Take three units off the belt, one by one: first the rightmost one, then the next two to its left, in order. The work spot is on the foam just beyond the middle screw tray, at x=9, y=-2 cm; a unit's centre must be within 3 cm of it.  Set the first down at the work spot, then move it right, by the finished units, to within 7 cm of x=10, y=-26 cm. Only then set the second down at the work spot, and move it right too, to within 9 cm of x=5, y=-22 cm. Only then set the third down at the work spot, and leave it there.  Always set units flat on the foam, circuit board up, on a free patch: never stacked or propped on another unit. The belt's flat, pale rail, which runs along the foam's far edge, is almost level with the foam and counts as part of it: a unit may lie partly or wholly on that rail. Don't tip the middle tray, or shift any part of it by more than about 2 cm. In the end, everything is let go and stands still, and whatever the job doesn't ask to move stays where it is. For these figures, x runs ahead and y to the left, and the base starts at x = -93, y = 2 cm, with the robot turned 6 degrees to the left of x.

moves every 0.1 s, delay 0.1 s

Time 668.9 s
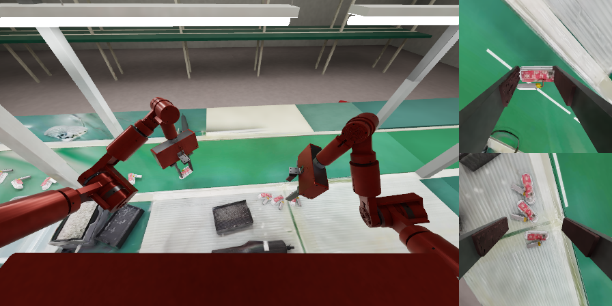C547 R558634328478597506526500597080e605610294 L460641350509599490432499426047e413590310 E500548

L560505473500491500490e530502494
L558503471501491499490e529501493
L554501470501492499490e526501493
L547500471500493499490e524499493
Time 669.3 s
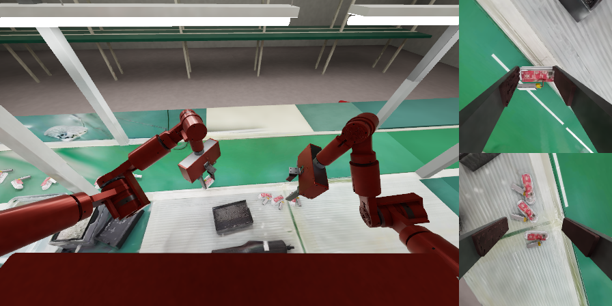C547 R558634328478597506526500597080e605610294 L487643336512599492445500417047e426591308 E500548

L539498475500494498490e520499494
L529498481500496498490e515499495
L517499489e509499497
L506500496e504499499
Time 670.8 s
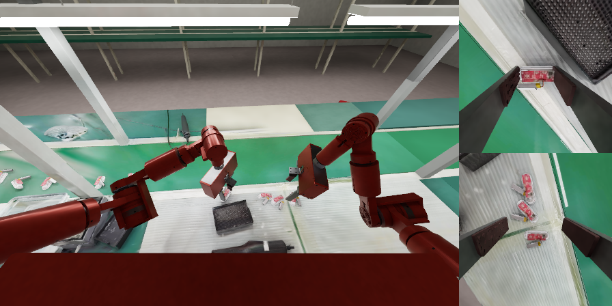C547 R558634328478597506526500597080e605610294 L498649330514599492449501414047e431593305 E500548

L499503500
L500501500500500500514
L500500500500500500511
hold
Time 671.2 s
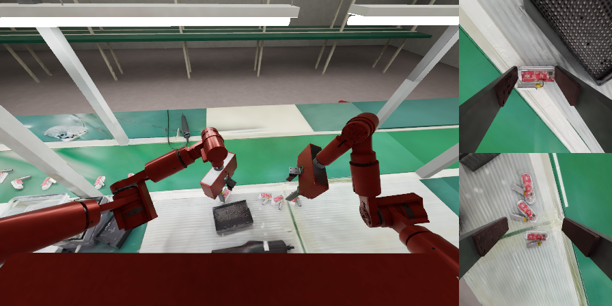C547 R558634328478597506526500597080e605610294 L498649330514599492449501414059e431593305 E500548

hold
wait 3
L500489500
L500478500
L492474502500500500521
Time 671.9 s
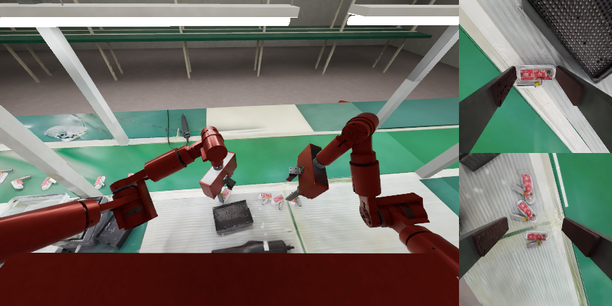C547 R558634328478597506526500597080e605610294 L497646330514599492449500414058e430592306 E500548

L485475503500500500521e487488511
L482476504500499500508e484488512
L481475505
L489486503
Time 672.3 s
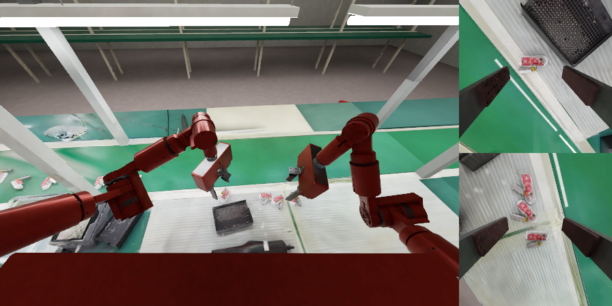C547 R558634328478597506526500597080e605610294 L491635331514599492449500414079e427588309 E500548

L497496501
hold
hold
L489502508501497502500e496502500
L458508530502487505500e483507501
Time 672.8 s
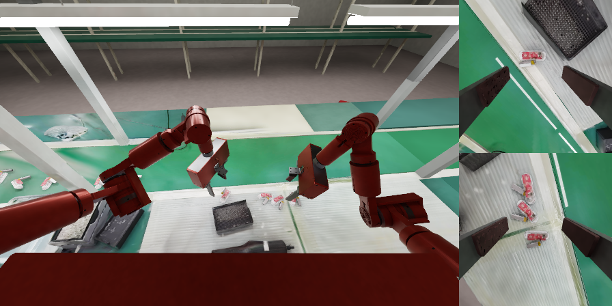C547 R558634328478597506526500596080e605610294 L485635335512599494453501412079e421589310 E500548

L415514550502475510500e466514500
L375517555502465516500e455518498
L348516543501459519500e448519494
L338510521500458520500e446518490
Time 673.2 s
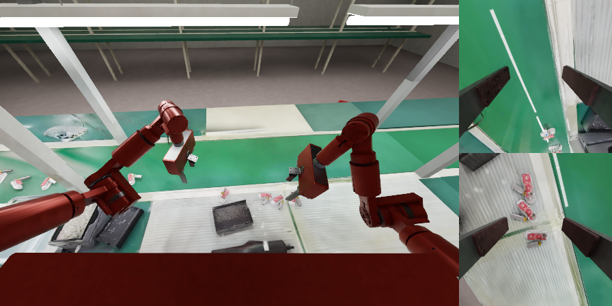C547 R558634328478597506526500597080e605610294 L439640354494600498497498400079e408593309 E500548

L349503499498461520500e450514488
L381498485498468516500e461509489
L428497485499480510500e476505492
L473498493499492504500e491501497
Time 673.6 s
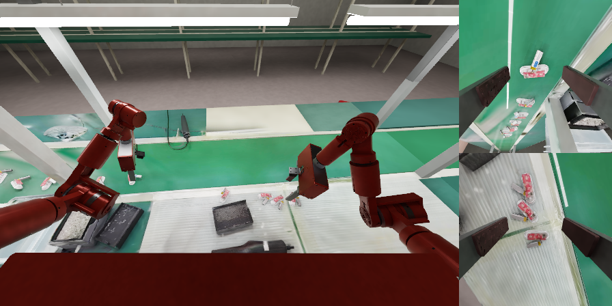C547 R557634328478597506526500597080e605610295 L389641351474596489542501409079e392598305 E500548

L495499498
hold
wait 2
R491500502e494499502
R466502506498504502500e478497506
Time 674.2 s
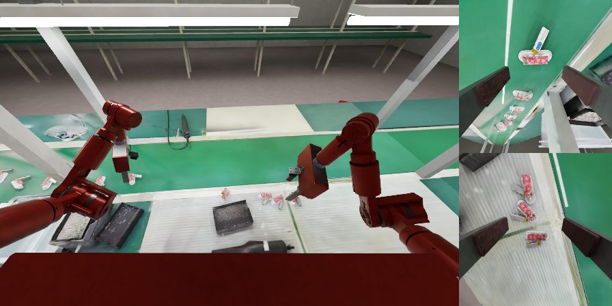C547 R557634329478597506526500596080e601609295 L388641351473596488543501410079e391599305 E500548

R436505509497508503500e458494509
R415506508497509502500e443489510
R405506503498509500500e435485507
R406507498501509498500e435482502
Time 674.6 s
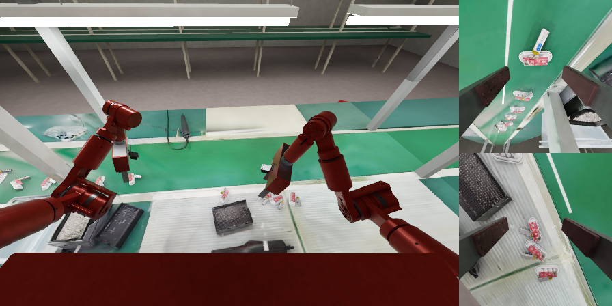C547 R519637332477597505542505591080e581605298 L388641351473596488543501410079e391599305 E500548

R417506493503508497500e441482497
R436504492504506498500e454484494
R462502494503504499500e472490495
R486501498e489496498
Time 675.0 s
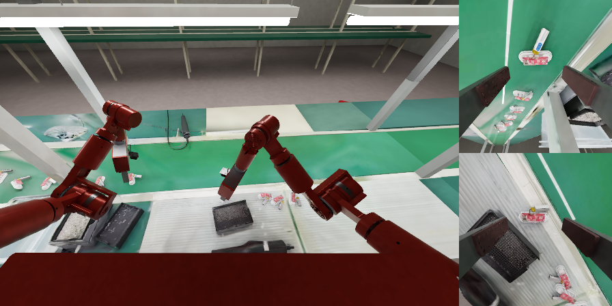C547 R496639329480597511549501587080e565600297 L388641351473596488543501410079e391599305 E500548

R497500500
hold
hold
hold
R501506501500500500481
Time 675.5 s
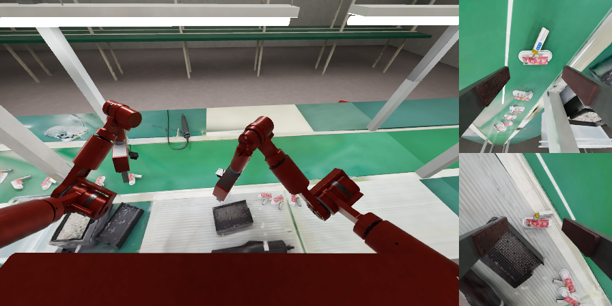C547 R496639329480597511550501587080e563600297 L388641351473596488543501410079e391599305 E500548

R502511502500501500481
R503514502500501500492
R502514502500501500500
R501514501
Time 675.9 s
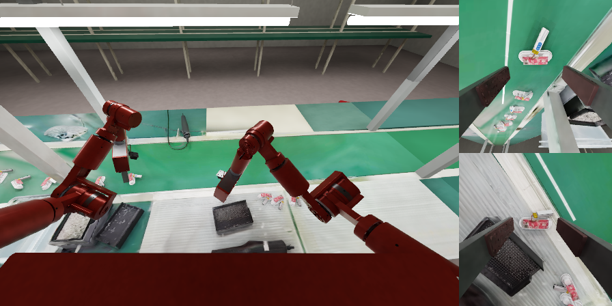C547 R496644330480597512551500586063e564602296 L388641351473596488543501410079e391599305 E500548

R500513500
R500511499
R501507500
R501505500
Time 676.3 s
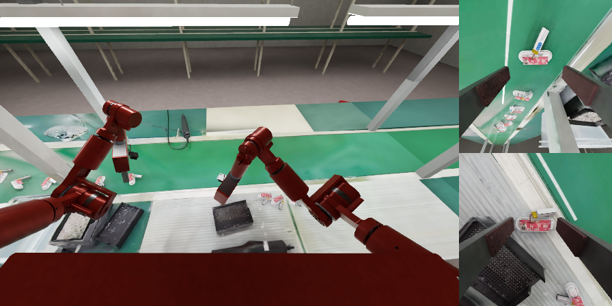C547 R497648330480597512551501586063e565604294 L388641351473596488543501410079e391599305 E500548

R500503500500500500471
R500501500500500500471
R500500500500500500486
R500500500500500500487
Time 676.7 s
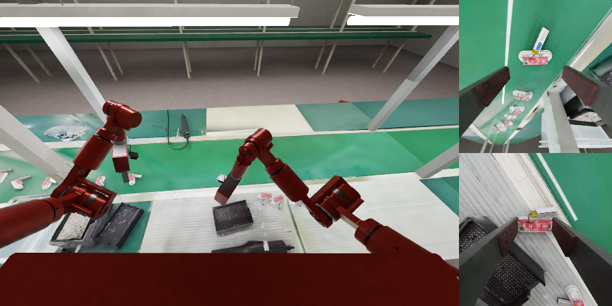C547 R497649331480597512551500586047e565604295 L388641351473596488543501410079e391599305 E500548

R500500500500500500487
R500500500500500500487
R500491500
R500483500
R506478497
R512476493
R514476492
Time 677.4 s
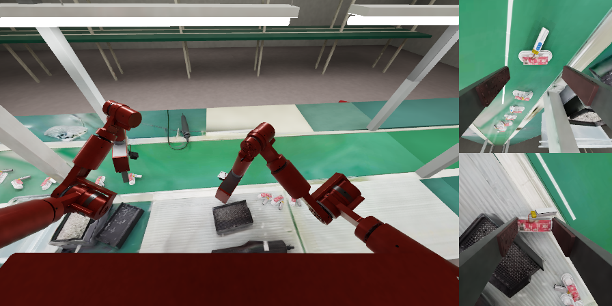C547 R499641329480597512551500586047e565602296 L388641351473596488543501410079e391599305 E500548

R514476492
R508486496
R502497499
hold
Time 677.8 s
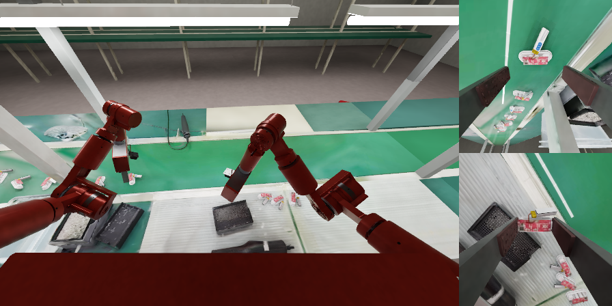C547 R503635327480597512551500586047e567601298 L388641351473596488543501410079e391599305 E500548

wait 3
R504499499500498500490e504500501
R514500496500492501490e515504503
R527501490500483501490e530508505
R540502484499477501490e543511504
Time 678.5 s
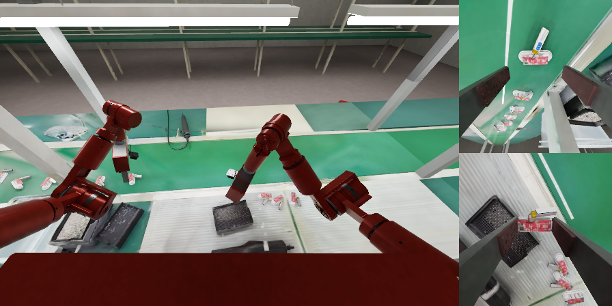C547 R508635325477597509539500592047e575603298 L388641351473596488543501410079e391599305 E500548

R549504477500473501490e552512502
R555506470501470500490e556512498
R557507466501470499490e555510494
R554506466500473498490e549507492
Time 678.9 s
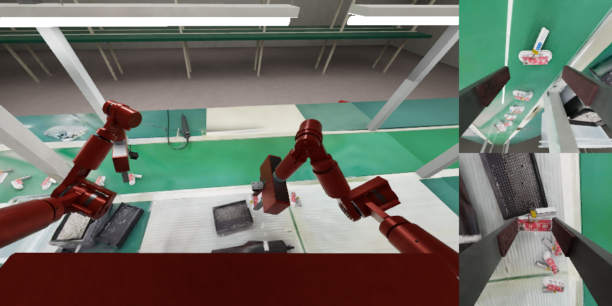C547 R530637313475597500496499600047e594607298 L388641351473596488543501410079e391599305 E500548

R544506471500479498490e539504492
R527504482500487499490e524502494
R511501493500495499490e509500498
R502500499
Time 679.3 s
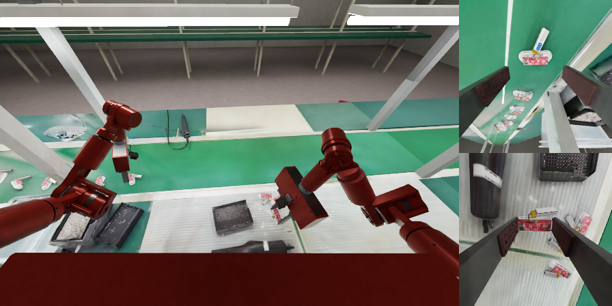C547 R543639304478597495475499597047e606609295 L388641351473596488543501410079e391599305 E500548

hold
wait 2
R500506500
R500512500
R500514499
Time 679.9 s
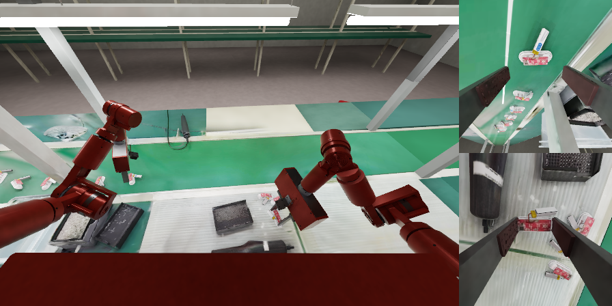C547 R543641304478597495474499597047e607610294 L388641351473596488543501410079e391599305 E500548

R500514500
R500514500
R501512500e500509489
R501509500e499508491
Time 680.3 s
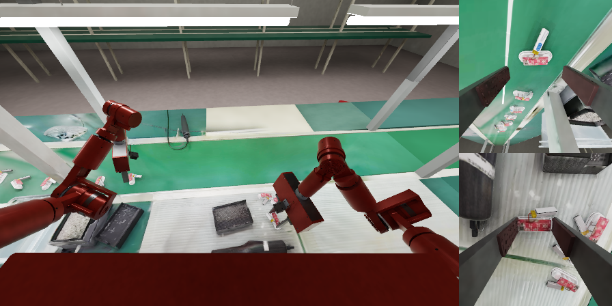C547 R543647304478597495474499597047e609613292 L388641351473596488543501410079e391599305 E500548

R500507499
R500505500
R500503500
R500501500500500500514
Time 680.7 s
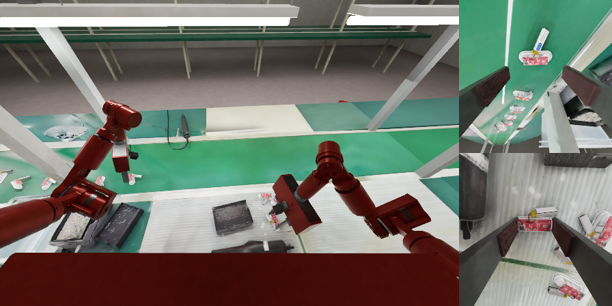C547 R543649304478597495474499597050e609614289 L388641351473596488543501410079e391599305 E500548

R500500500500500500512
hold
hold
hold
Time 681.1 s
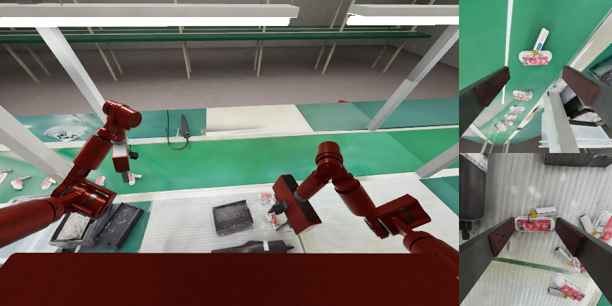C547 R543649304478597495474499597059e608614290 L388641351473596488543501410079e391599305 E500548

hold
R500489500
R500478500
R508468507500500501521
R517462514500500500521
R520460518500500500508
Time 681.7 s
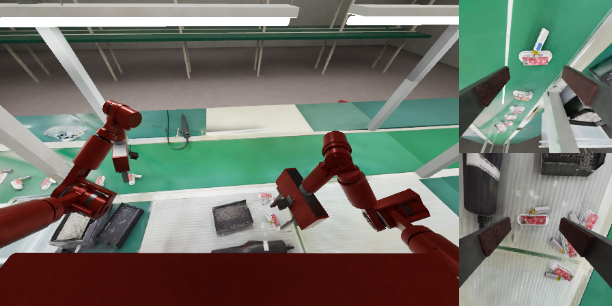C547 R546637307478597494474500597080e608609295 L388641351473596488543501410079e391599305 E500548

R520459518
R512476510e499487510
R503493502e496498502
hold
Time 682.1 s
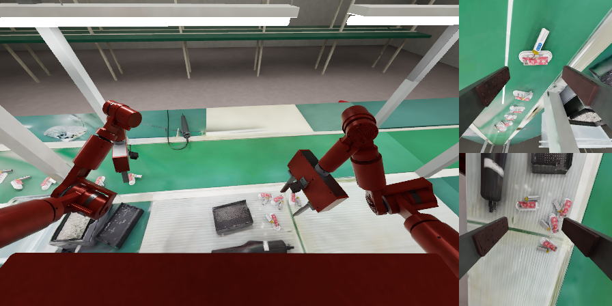C547 R552627311478597494474500597080e608603300 L388641351473596488543501410079e391599305 E500548

hold
hold
L500506500500500500481
L500512500500499500481
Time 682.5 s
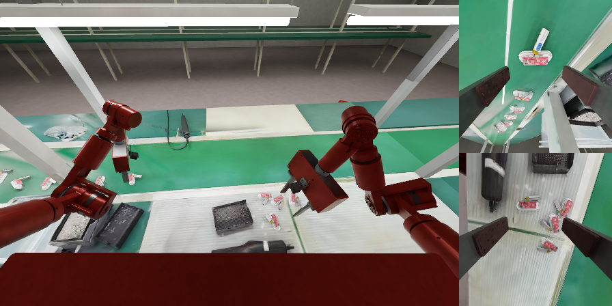C547 R552627311478597494474500597080e608603300 L388641351474596488543501410068e391599304 E500548

L500514499500498500492
L500512499
L500512499
L501513500
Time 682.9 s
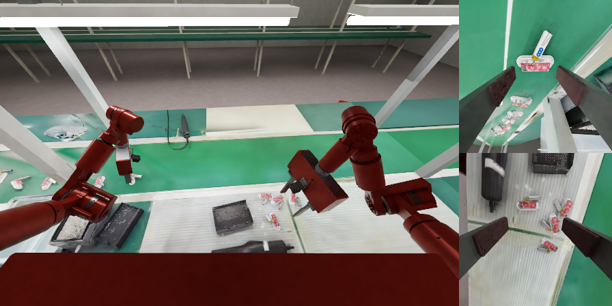C547 R552627311478597494474500597080e608603300 L388647351474596488545501411061e391601303 E500548

L500511500
L500507500
L500505500
L500502500500500500472
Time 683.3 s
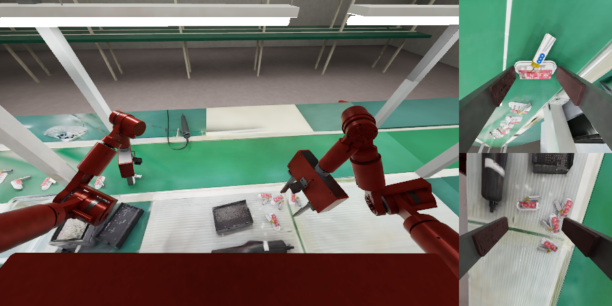C547 R552627311478597494474500597080e608603300 L388650351474596488545501411061e391602302 E500548

L500500499500500500472
L500500500500500500485
L500500500500500500486
L500500500500500500486
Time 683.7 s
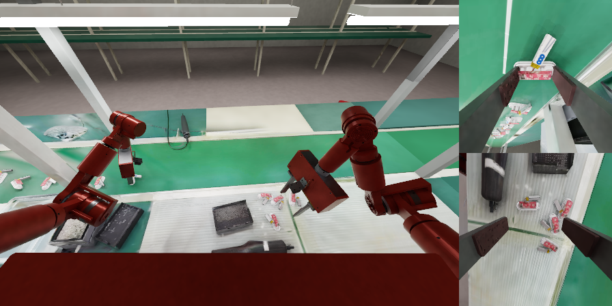C547 R552627311478597494474500597080e608603300 L388650351474596488545501411047e391602302 E500548

L500492500
L500484500
L507479499
L514476498
L517475497
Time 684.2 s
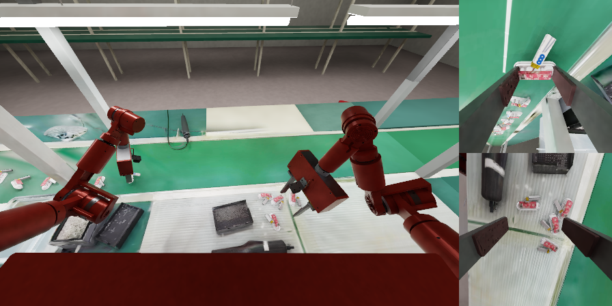C547 R552627311478597494474500597080e608603300 L391643350474596487545500411047e393600304 E500548

L517475497
L510486499
L502496501
hold
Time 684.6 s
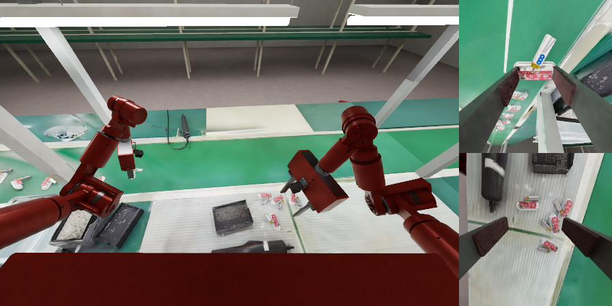C547 R552627311478597494474500597080e608603300 L395636350474596488545501411047e396598306 E500548

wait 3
L501500500e500500500
L503500500500499500490e501500500
L505501501501497500490e502500500
L507502502502496499490e502500500
L509502502502495499490e503500500
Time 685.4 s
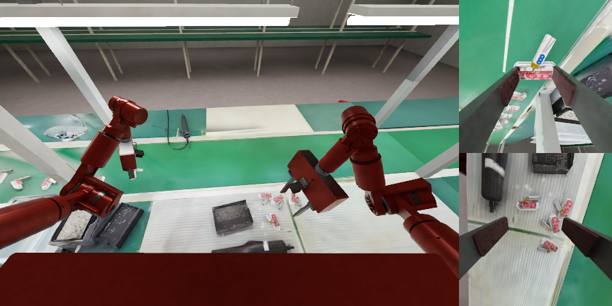C547 R552627311478597494474500597080e608603300 L396637350475596488548502413047e397598306 E500548

L512503502503494500490e505500500
L514504503503493500490e505501500
L516504503503491499490e506500501
L518504503504490498490e506500500
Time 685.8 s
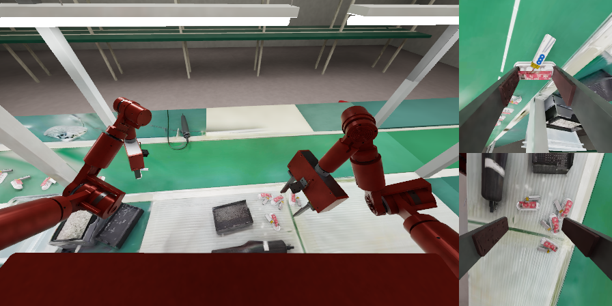C547 R552627311478597494474500597080e608603300 L403639351477597490560506420047e399598306 E500548

L520504503504490498490e507500500
L522504502503489499490e508500501
L524505502504488498490e509500501
L526505502504487498490e508500500
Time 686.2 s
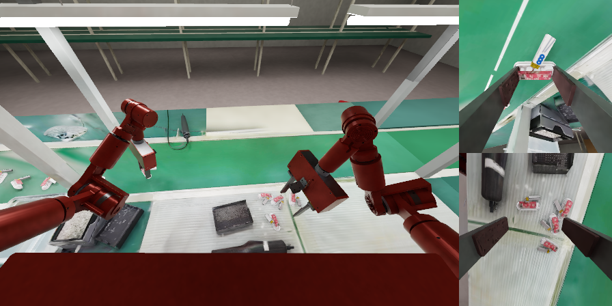C547 R552627311478597494474500597080e608603300 L411640352481598492572508431047e402598306 E500548

L527505501503486498490e509500500
L528504501504485497490e510500500
L529504500504485497490e510500500
L531504499503485497490e510499500
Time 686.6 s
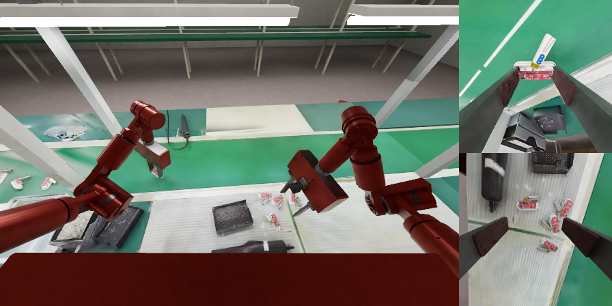C547 R552627311478597494474500597080e608603300 L425643352488599494588508453047e406598306 E500548

L532504499502484497490e511499500
L532504498502483497490e511499500
L533504497502482496490e511500499
L534503496502482496490e511500499
